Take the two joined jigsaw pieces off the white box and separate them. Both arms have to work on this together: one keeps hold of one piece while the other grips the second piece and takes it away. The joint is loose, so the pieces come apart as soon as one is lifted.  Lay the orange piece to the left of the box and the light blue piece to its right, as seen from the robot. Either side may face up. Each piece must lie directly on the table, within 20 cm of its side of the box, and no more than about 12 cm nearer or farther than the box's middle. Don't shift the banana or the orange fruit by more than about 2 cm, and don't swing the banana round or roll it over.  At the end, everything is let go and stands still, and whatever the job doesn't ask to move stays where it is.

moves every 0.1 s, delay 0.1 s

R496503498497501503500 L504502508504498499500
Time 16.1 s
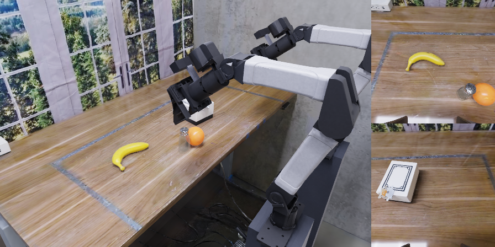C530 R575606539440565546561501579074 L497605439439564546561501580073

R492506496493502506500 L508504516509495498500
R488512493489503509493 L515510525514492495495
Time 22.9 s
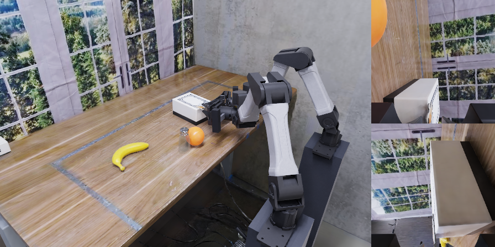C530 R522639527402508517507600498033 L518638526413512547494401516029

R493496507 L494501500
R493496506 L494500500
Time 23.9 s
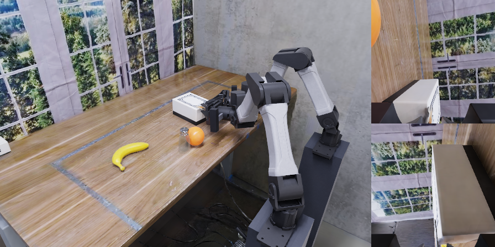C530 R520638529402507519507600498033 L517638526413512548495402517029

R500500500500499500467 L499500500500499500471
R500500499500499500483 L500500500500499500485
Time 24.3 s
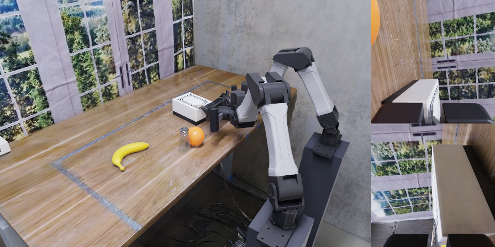C530 R520638529402507519507600498000 L517638526413512548495402517000

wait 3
R501494500
R501489500
R501481500
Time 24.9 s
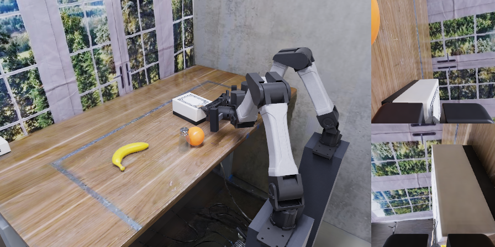C530 R520639529402508519508600497000 L516638526413513548495402517000

R501473499
R504466501502500503500 L500494499
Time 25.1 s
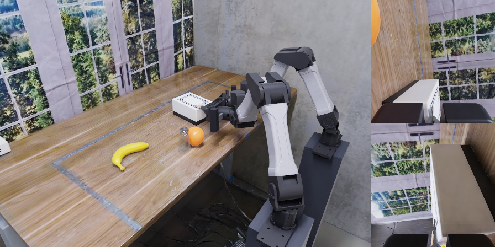C530 R520638529402511519510599496000 L516638526413512547495402517000

R507460504503500504500 L499489498
R511454507504499505500 L496480495
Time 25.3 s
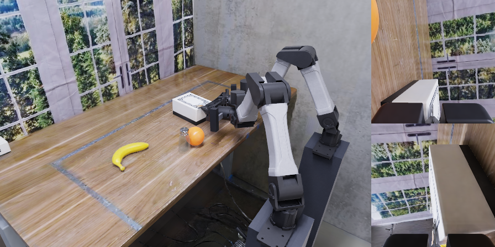C530 R520638529403514519513599494000 L516638526413513547495402517000

R514447511505499507500 L493471492
R512450510506499509500 L493472492
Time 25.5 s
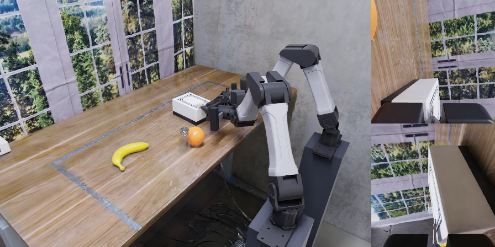C530 R521635530403515518514599494000 L517636527414513549495402518000

R510459508505500508500 L491481491
R508470507504501506500 L490493490499497501500
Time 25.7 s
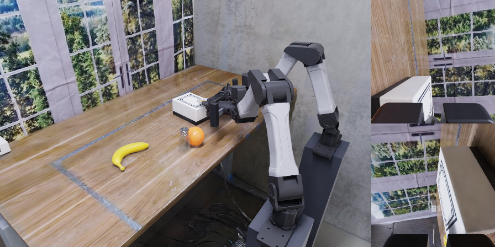C530 R522631530402512517511599495000 L518632527415512551495401515000

R507474506504501505500 L489497489498497501500
R507474506504501506500 L489497489498497501500
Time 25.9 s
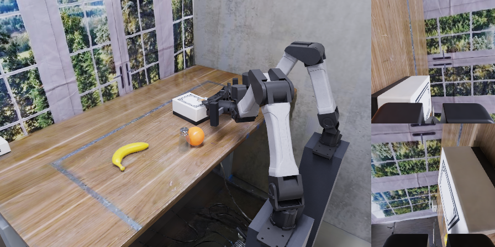C530 R522631530402513517512599495000 L518632527415512551495401516000

R507474506504501506500 L489497489498497501500
R506477506504501505500 L489500489498497501500
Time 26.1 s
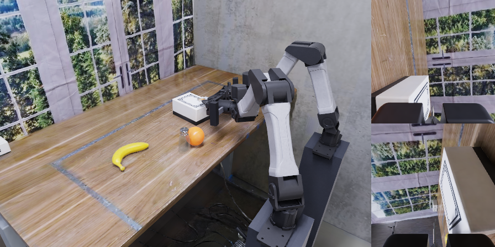C530 R523628531402510517510599496000 L516630526414512549495401515000

R504485503503501503500 L497505493
R500503497 L509498502
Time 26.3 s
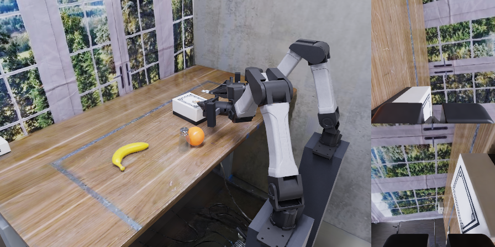C530 R524621533402504519504600499000 L511633522411513544495402519000

R499513496499499497500 L512493507503504500500
R499514496498499497500 L510493506503503500500
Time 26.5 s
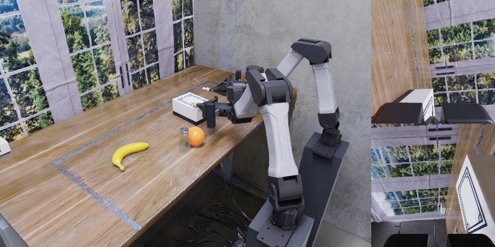C530 R524621533402504519504600500000 L511633522411513544495402519000

R499513496498499497500 L510493506503503500500
R499513496498499497500 L508494505502503500500
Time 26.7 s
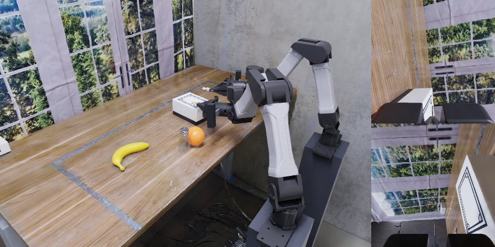C530 R524621533402504519504600500000 L513632523412513545496402519000

R499512497 L505495504
R500510499 L502496502
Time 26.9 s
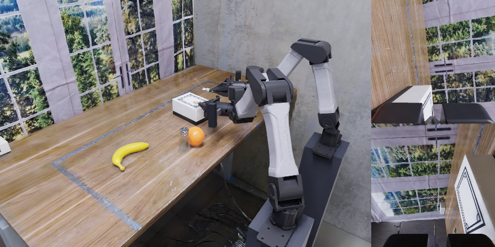C530 R524622533402505519505600499000 L514632523412512546496402518000

R500506499 L501496501
R500503499 L500497501
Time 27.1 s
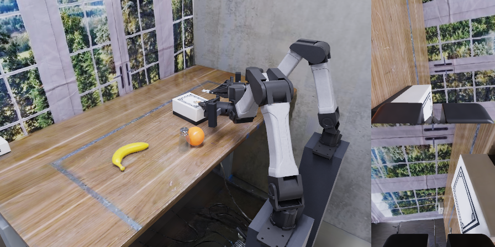C530 R524623533402506519506600498000 L514632524412512547496402518000

L500498501
hold
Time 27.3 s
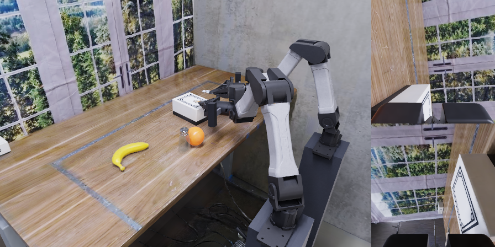C530 R524624533402506519506600498000 L514631524413512547496402517000

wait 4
R503501507499501496500 L492496501498503496500
R507501515498502492500 L484492501495505492500
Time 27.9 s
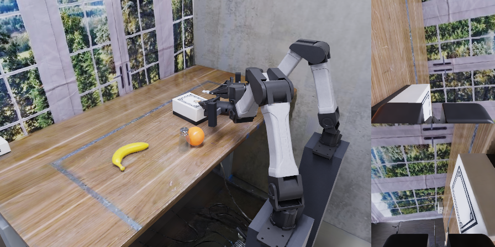C530 R524626533402510519510599496000 L514632524413514548495402521000

R511495525499503489500 L472483504495509489500
R514480538501504491500 L457470507498509487500
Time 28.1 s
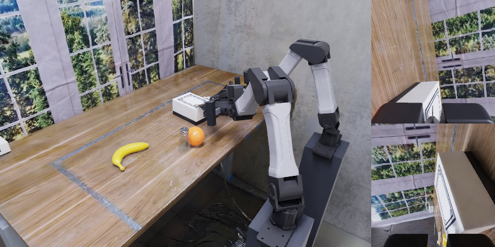C530 R527635533405526517524596488000 L513635522417525549490405531000

R508462537506504498500 L463468509502508489500
R507463539507504498500 L466475511502510488500
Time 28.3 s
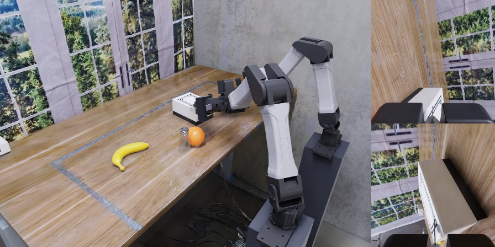C530 R530635539408533519531594486000 L504631522420532550485407534000

R509475537505503494500 L467488511498512486500
R508476532505502496500 L474494511498511488500
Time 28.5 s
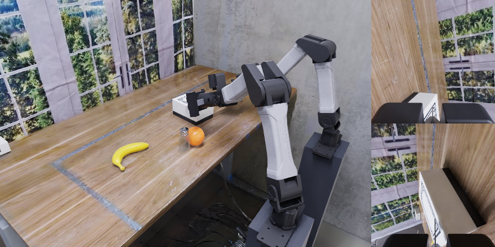C530 R532636542410541518538591483000 L500629523425539553480410538000

R507481534506503496500 L470504510498510488500
R509492535505504492500 L471525510493512486500
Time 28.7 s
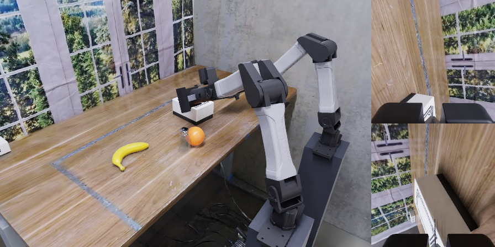C530 R534637546413546518543589482000 L495624523429542556477410538000

R505490531505504494500 L477534509492511488500
R503499532506504493500 L479548506491512487500
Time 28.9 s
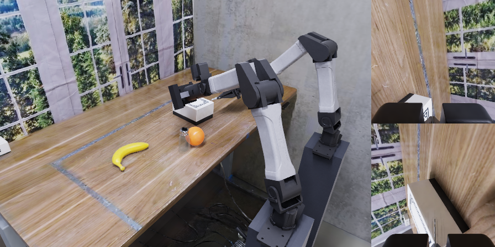C530 R536637549416551518548586481000 L491626524435549558473413542000

R503511530504505489500 L484555505489513486500
R503513528503506490500 L487548507491511488500
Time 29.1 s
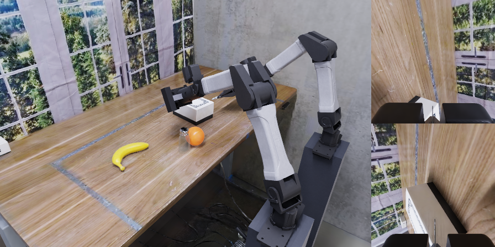C530 R536641550420557517553582480000 L489632524442556559469418548000

R502512527504506491500 L489546505492510489500
R500508526505506492500 L492542504492509490500
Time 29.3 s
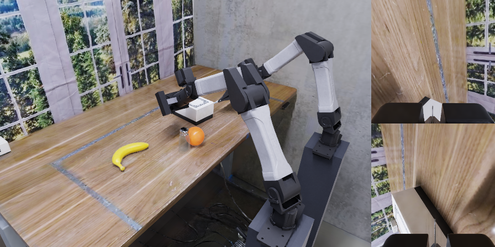C530 R537645551424563517559578478000 L488637524448562559467422553000

R499506525505506493500 L492540503493508491500
R499505523505506494500 L492538501494507492500
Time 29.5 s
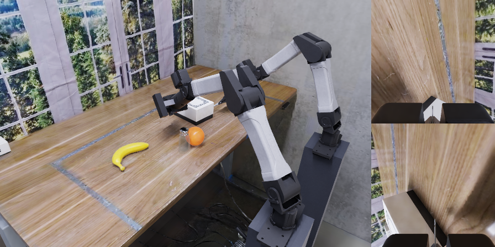C530 R538648552427566517562575477000 L488640525453565559466424556000

R498501521505505496500 L491535500494505493500
R497499519505505496500 L492533499494504494500
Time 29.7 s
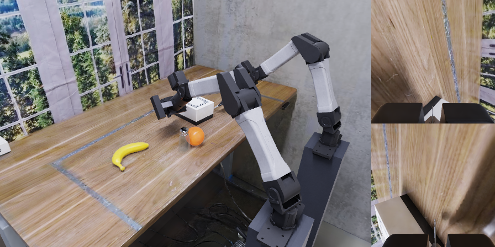C530 R539651553430569518565572475000 L488643525458569559465428559000

R496497518505504497500 L492531499495503495500
R495497517505504497500 L492530499495503495500
